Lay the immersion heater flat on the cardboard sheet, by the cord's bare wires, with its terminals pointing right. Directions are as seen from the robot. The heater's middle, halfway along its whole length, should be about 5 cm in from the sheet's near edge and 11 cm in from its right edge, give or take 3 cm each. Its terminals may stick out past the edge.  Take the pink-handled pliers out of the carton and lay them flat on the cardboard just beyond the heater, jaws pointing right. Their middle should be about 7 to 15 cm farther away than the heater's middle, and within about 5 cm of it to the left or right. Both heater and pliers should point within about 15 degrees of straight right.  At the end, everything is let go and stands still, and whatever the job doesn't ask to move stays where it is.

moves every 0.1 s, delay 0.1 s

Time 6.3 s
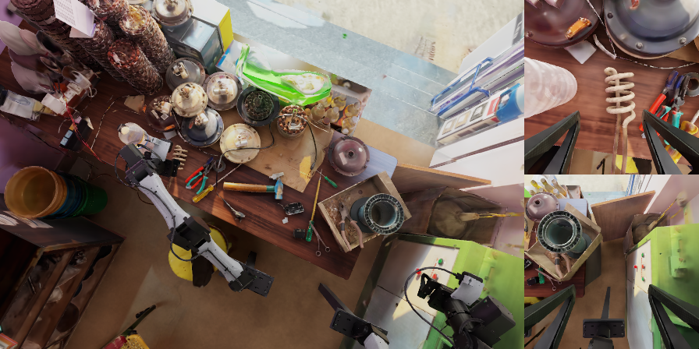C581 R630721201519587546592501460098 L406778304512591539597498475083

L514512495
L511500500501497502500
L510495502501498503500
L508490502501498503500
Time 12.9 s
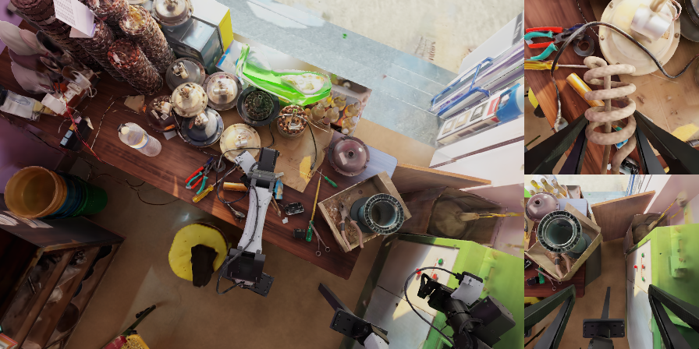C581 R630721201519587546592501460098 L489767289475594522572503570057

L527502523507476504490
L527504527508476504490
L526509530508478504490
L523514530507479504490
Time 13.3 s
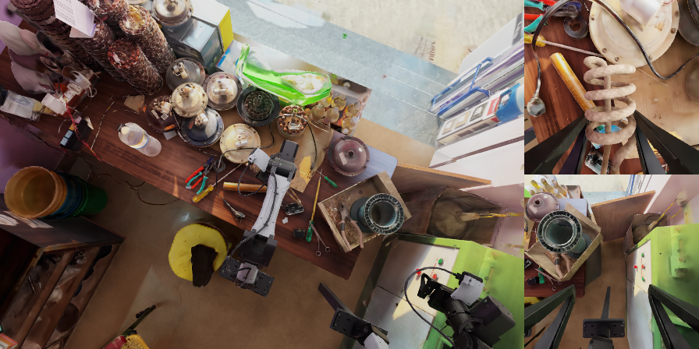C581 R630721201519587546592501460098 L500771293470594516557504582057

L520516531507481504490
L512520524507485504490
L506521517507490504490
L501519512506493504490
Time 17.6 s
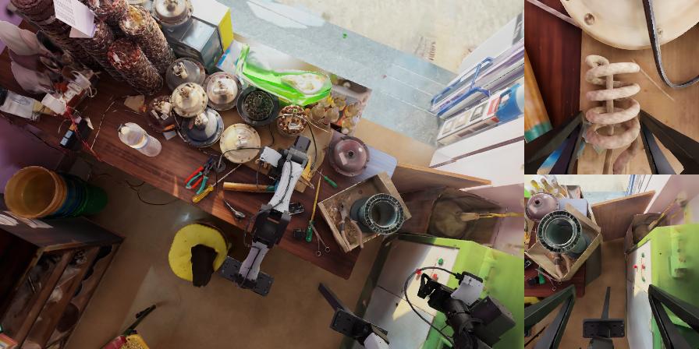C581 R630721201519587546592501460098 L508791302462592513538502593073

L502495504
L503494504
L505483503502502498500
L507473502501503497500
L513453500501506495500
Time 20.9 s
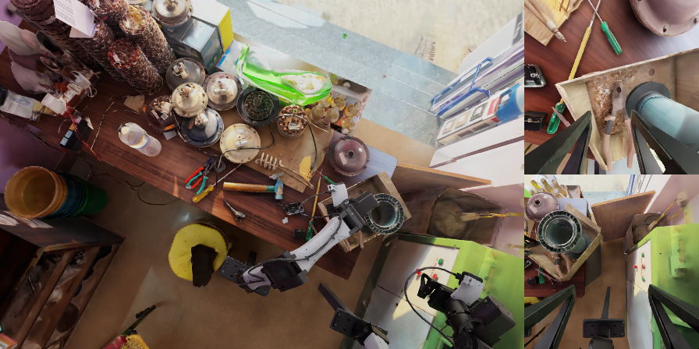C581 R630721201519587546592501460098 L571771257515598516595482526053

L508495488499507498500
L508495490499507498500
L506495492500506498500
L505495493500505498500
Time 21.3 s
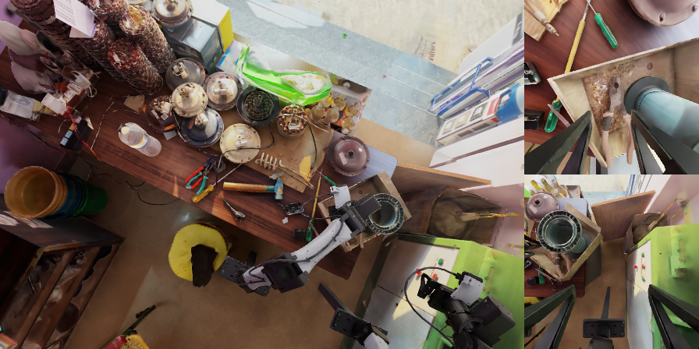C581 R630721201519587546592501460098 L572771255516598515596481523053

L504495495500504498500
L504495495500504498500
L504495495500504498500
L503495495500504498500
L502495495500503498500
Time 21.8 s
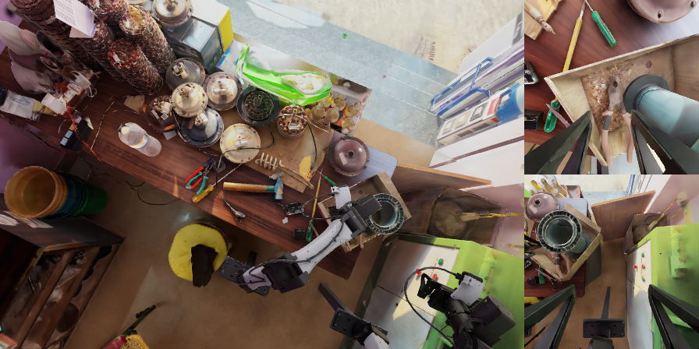C581 R630721201519587546592501460098 L573771254517598514596481521053

L501496496
L499496497
L499495499
L499495500
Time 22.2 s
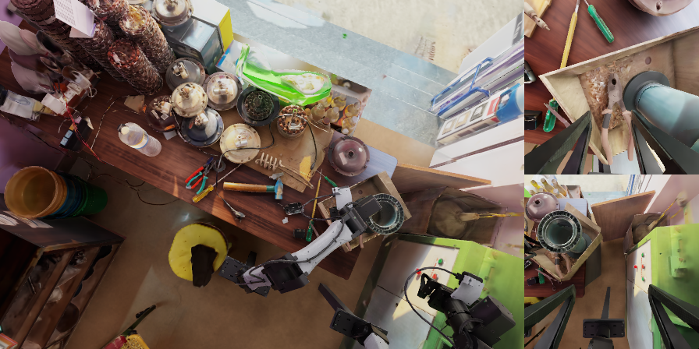C581 R630721201519587546592501460098 L574771253518598513596480519053

L500496500
hold
hold
hold
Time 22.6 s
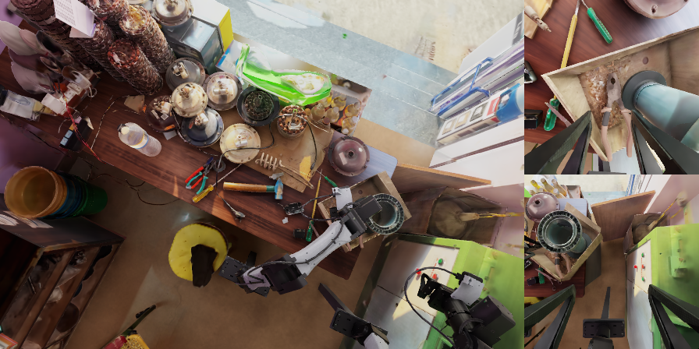C581 R630721201519587546592501460098 L574769253519597514596479519053

hold
L502511499
L504522498
L504531498
L503535499498499502500
L503536503497499505500
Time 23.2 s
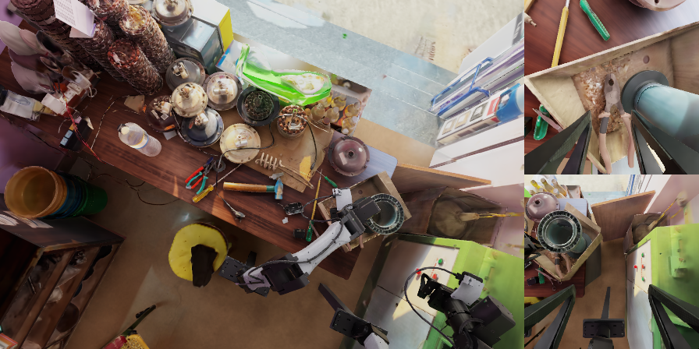C581 R630721201519587546592501460098 L576775253522596515596476517053

L502538506495499507500
L502534506495499507500
L505527507496498505500
L508517509498498503500
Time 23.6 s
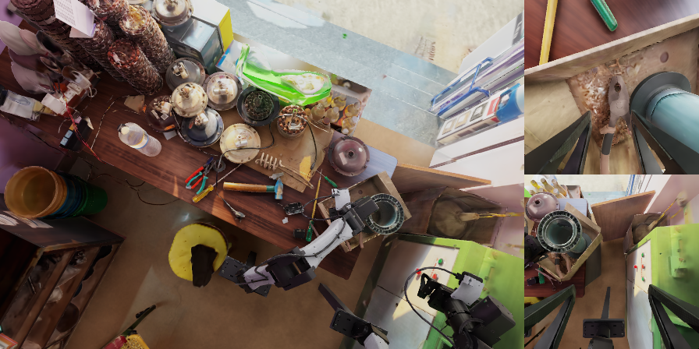C581 R630721201519587546592501460098 L576784253515598511597483518053

L508516509498498503500
L505516507498498503500
L504515504498498503500
L505512501498498503500
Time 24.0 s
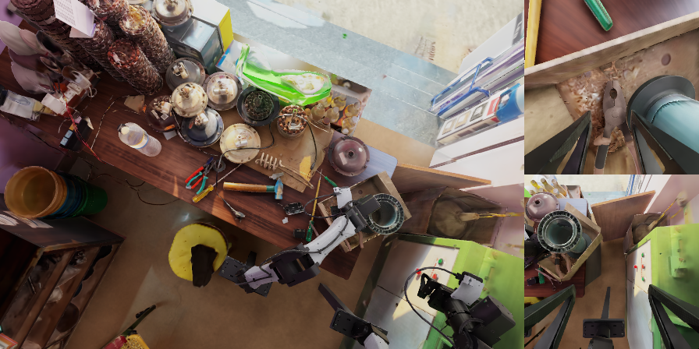C581 R630721201519587546592501460098 L578787254515598511597484518053

L507511499498498503500
L508511497499498503500
L508511497499498503500
L505510500499498503500
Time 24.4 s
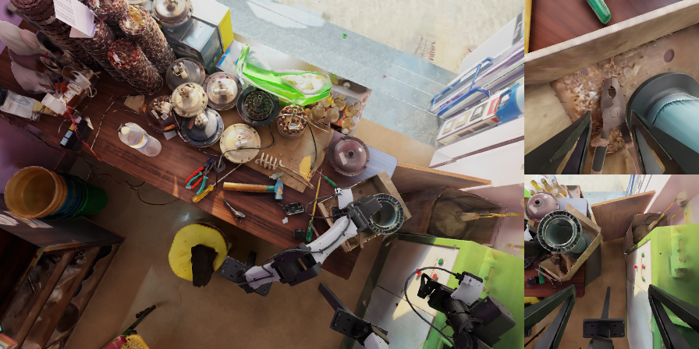C581 R630721201519587546592501460098 L579788253514599510597485518053

L503509503499497503500
L502509504500497502500
L502509505500497502500
L501509504499497503500
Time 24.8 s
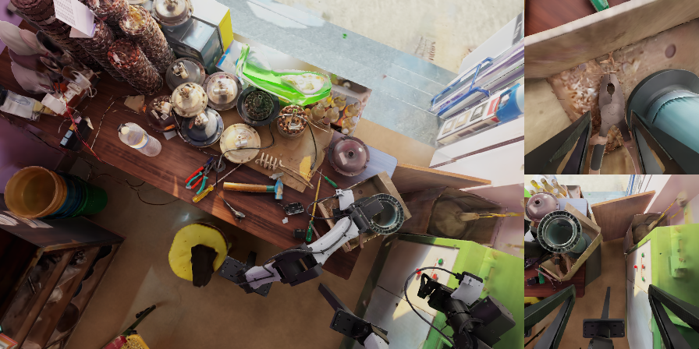C581 R630721201519587546592501460098 L579788252513599509597486518053

L501508504500498502500
L501505503
L500501502
hold
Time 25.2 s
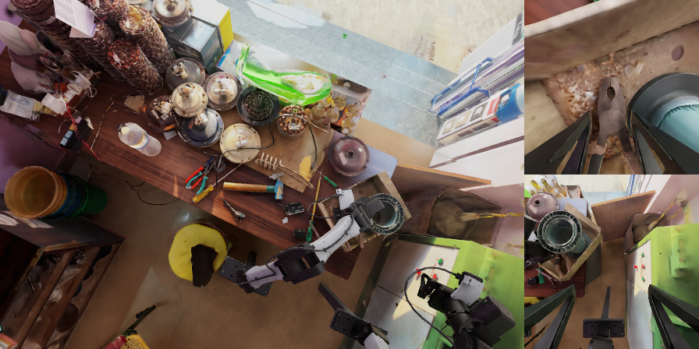C581 R630721201519587546592501460098 L580790253511599509597488520053

hold
hold
hold
L500500500500500500460
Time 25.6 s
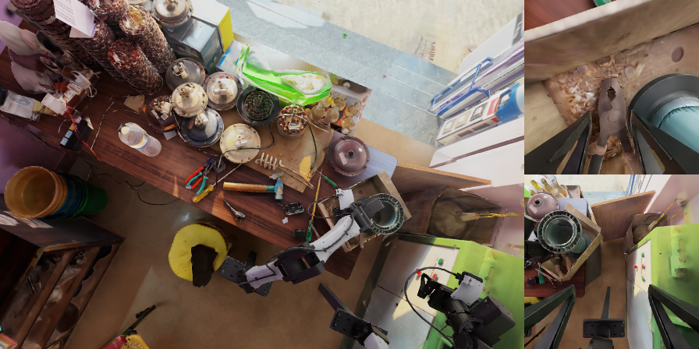C581 R630721201519587546592501460098 L579790253511599509597488520053

L500500500500500500460
L499501500500500500463
L499500499499500500463
L499501499499500501463
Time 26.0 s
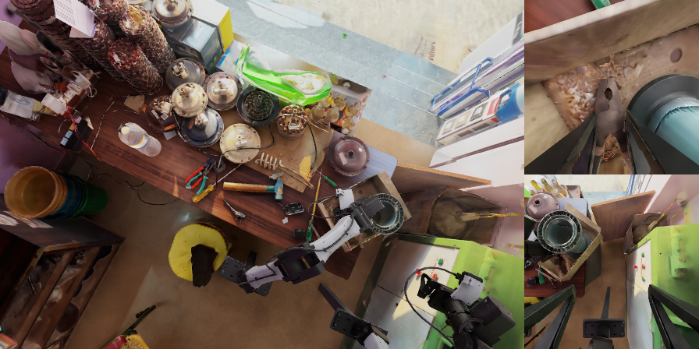C581 R630721201519587546592501460098 L580790253511599509597487520037

L495499508498498498490
L493496517497495495490
L490486517497495495490
L487475518498495494490
L489456511502499495490
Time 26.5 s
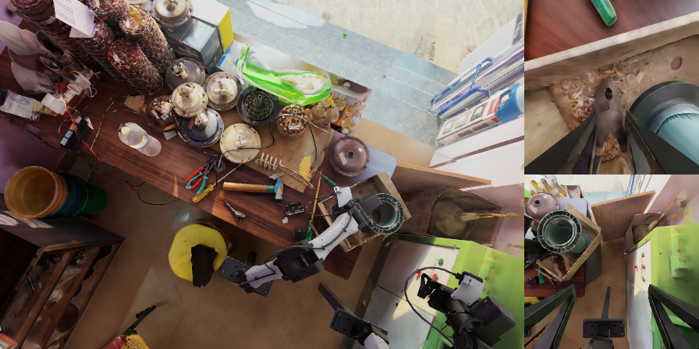C581 R630721201519587546592501460098 L578790256511599508596487524037

L495437501506503496490
L498425503510510496490
L502418512514516493490
L500432518513523493490
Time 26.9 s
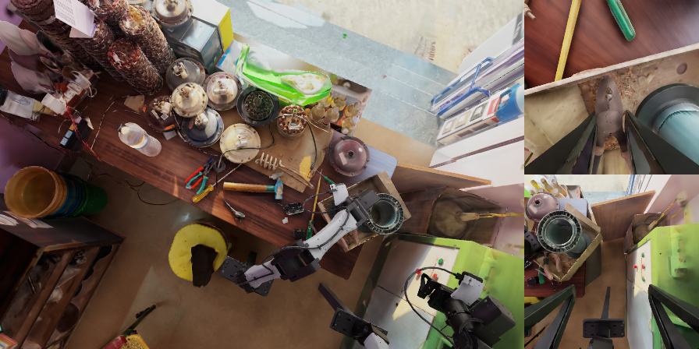C581 R630721201519587546592501460098 L572782256506600507597493522037

L495451520510527496490
L491466522508529498490
L488472525507530499490
L488473526508531499490
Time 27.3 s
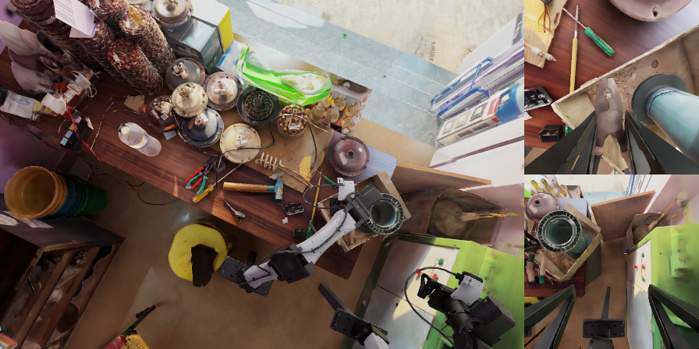C581 R630721201519587546592501460098 L571773261508599512600492498037

L490474525508532500490
L490476523507532500490
L491477523508532500490
L490481524507532500490
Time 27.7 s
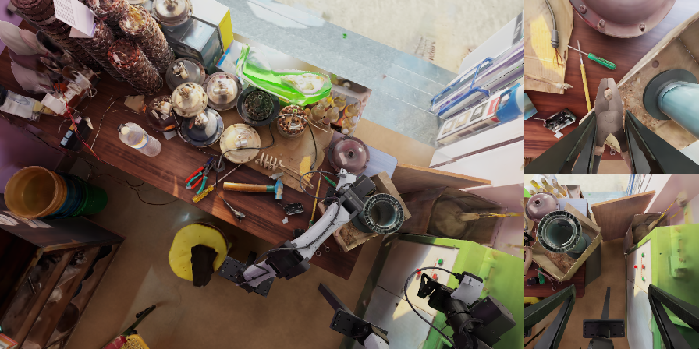C581 R630721201519587546592501460098 L567770268509599514595495471037

L489483523507532500490
L489483524507532500490
L490484523508532499490
L492484524508532498490
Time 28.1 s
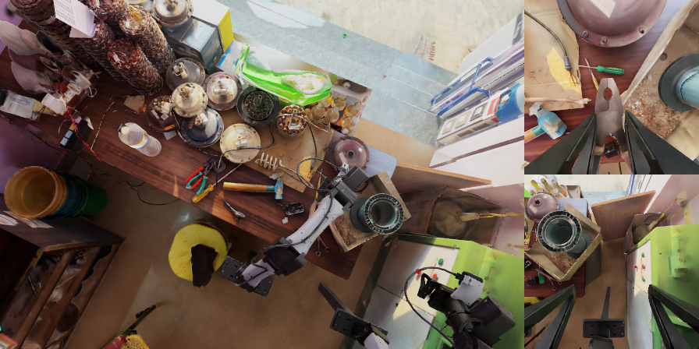C581 R630721201519587546592501460098 L561769276509598516582502442037

L492485523508532498490
L491486521508532498490
L491487522508533497490
L490489521508533497490
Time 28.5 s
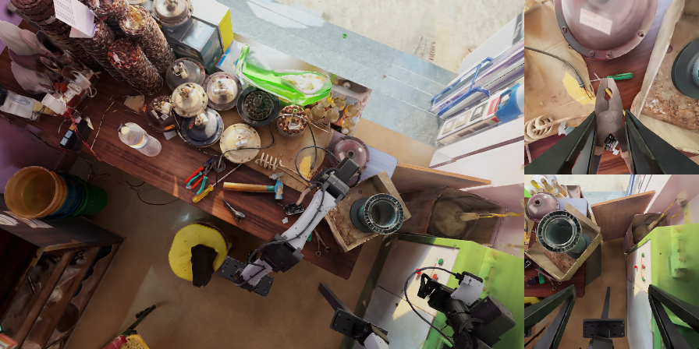C581 R630721201519587546592501460098 L558768282513597518565505425037

L489490519507533497490
L489492518507533497490
L489495517507533497490
L490496518507533496490
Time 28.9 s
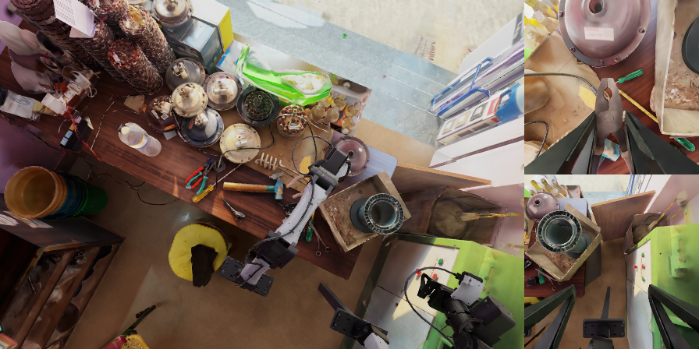C581 R630721201519587546592501460098 L554767289519596520542510410037

L490499517506533496490
L490501517506533495490
L493498520507533494490
L495492522508533492490
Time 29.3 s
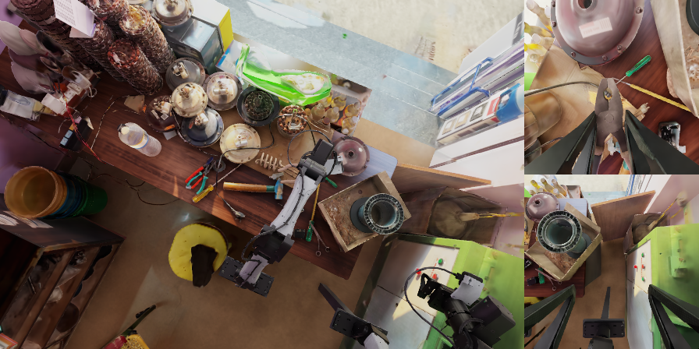C581 R630721201519587546592501460098 L549771295525595516516512402037

L496488523509534490490
L495486522509534489490
L495486522509534489490
L496490523509533488490
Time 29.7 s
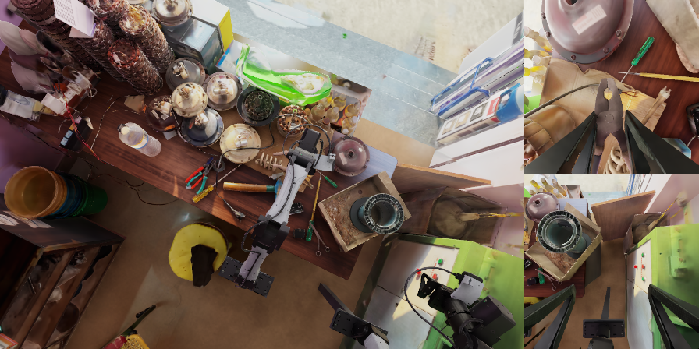C581 R630721201519587546592501460098 L544774302533594509488514402037

L496493523509533488490
L498504518506527490490
L500511514505520491490
L502512510503513493490
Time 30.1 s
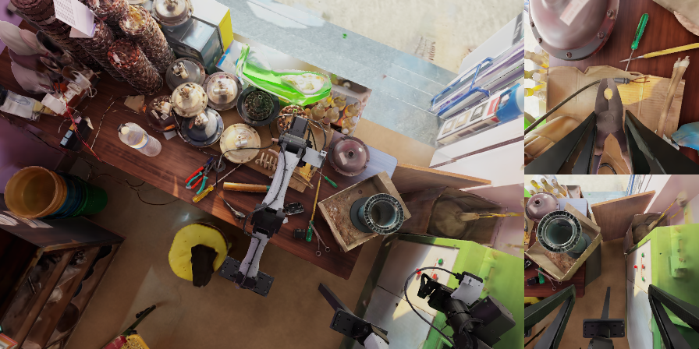C581 R630721201519587546592501460098 L540780309539592500463516409037

L503507507502509494490
L503499507503507493490
L502495507503505493490
L502493507503503494490
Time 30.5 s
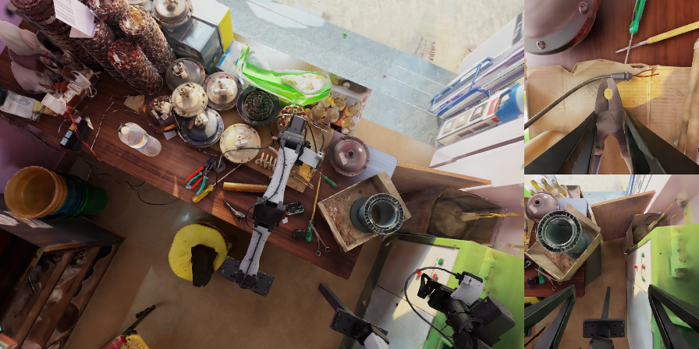C581 R630721201519587546592501460098 L540788309539592496457514411037

L502493506503502494490
L502493505502502494490
L501494504501502495490
L501497504501502495490
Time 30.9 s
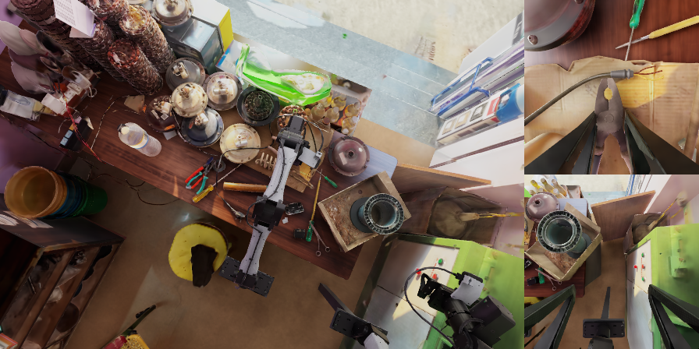C581 R630721201519587546592501460098 L540790310539592495456514411037

L501496505502502495490
L501492505502502495490
L501489504502502495490
L501488505503501494490
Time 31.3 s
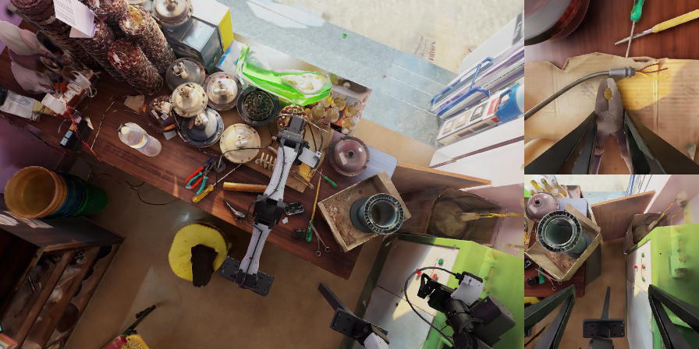C581 R630721201519587546592501460098 L540792310538592494456512411037

L501486505503501494490
L501486503502501495490
L501486503503501495490
L501486504503501495490
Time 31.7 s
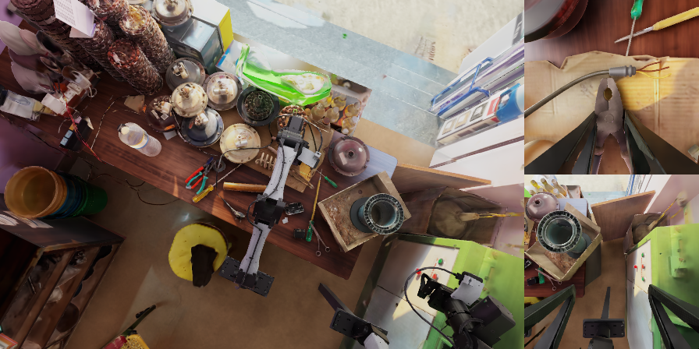C581 R630721201519587546592501460098 L540793310539592493456512411037

L502487501502501496490
L502487501502501497490
L502488501
L502488501
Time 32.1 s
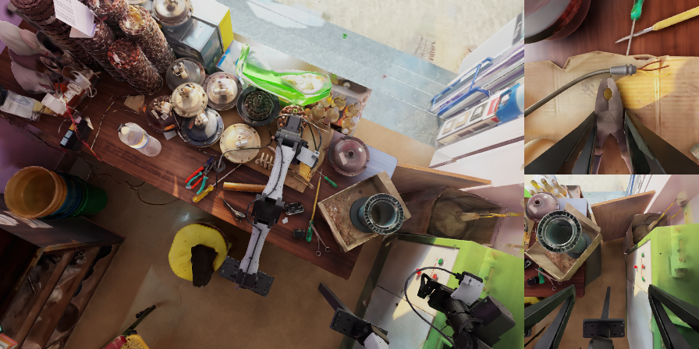C581 R630721201519587546592501460098 L540793310542591493455514412037

L501489501
L501490502
L500493501
L500498500
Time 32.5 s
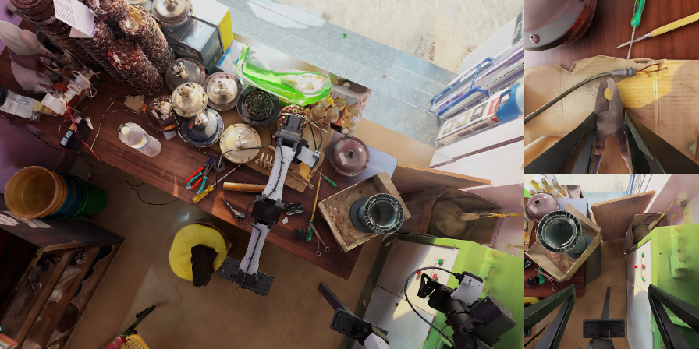C581 R630721201519587546592501460098 L540790311543590495455516412037

hold
hold
L500504498
L500506497500501501490
L500508496500502501490
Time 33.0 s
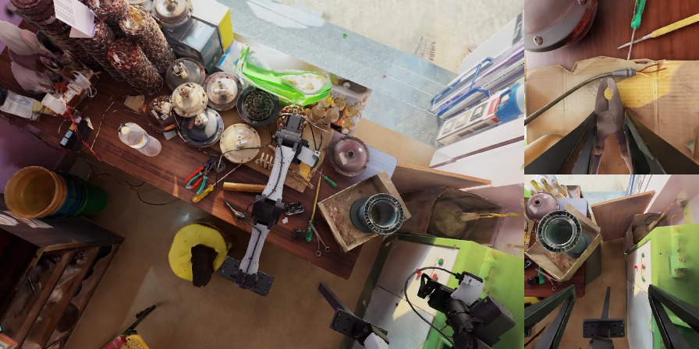C581 R630721201519587546592501460098 L540790311543590495455516412037

L500511497
L500512497
L500512497
L500511497
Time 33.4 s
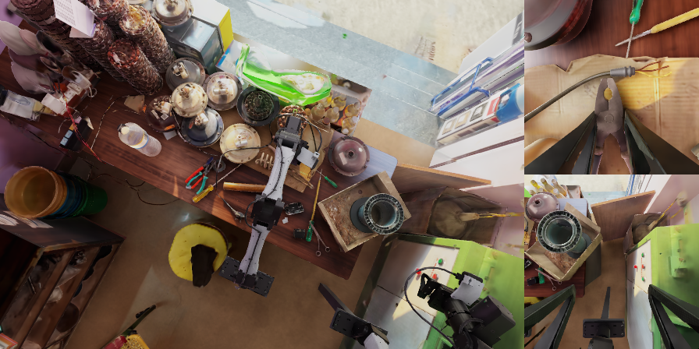C581 R630721201519587546592501460098 L540792310543590495454517413037

L500512498
L500514498
L500514498
L500514497
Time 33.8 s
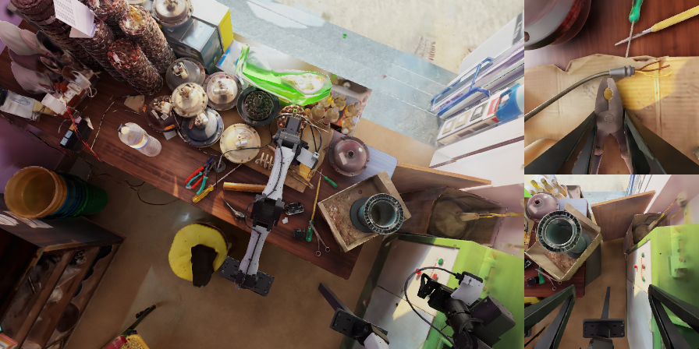C581 R630721201519587546592501460098 L540792310543590496455518413037

L500514497
L500514497
L500514497
L500514497
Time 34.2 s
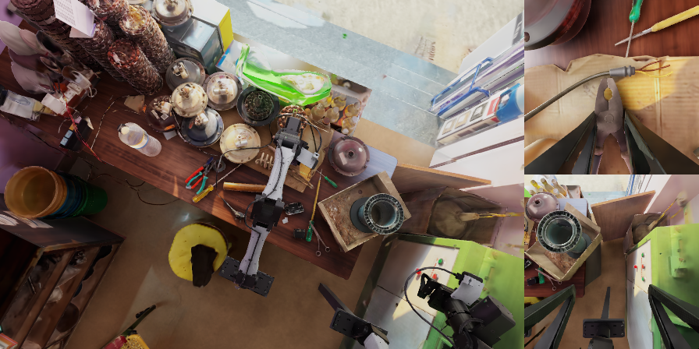C581 R630721201519587546592501460098 L540792310543590496455518413037

L500513497
L500513497
L500500500500500500490
L500500500
